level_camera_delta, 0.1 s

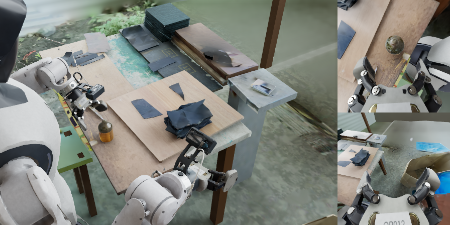R 128 744 647, 67 27 69, 72 -1 -70, 126. L -274 962 1048, 63 70 -35, -49 1 -87, 117. Camera 1035, 0 66 75, 100 0 0

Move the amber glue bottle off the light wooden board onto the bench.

L505511495500500501488
